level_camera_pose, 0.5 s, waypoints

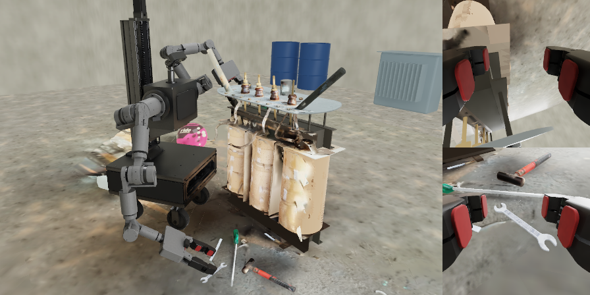R -45 1130 1404, 85 52 7, 4 8 -100, 106. L 149 493 2289, 51 84 -19, 75 -33 56, 106. Camera 1199, 0 34 94, 100 0 0
R489783601585552507504508400106 L537623822551584481575467556106

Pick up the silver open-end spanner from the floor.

R488786602585551508504508400106 L537623822551584481575467557106
